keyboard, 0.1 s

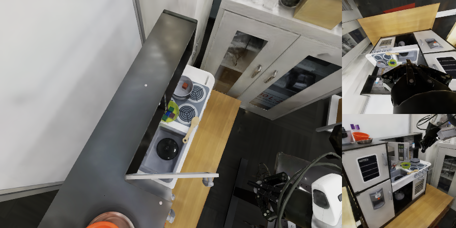R 242 525 -51, -36 89 28, -55 4 -83, 0. Camera 841, 0 95 30, 100 0 0

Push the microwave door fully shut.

> a13 r2 s5 e1 j1
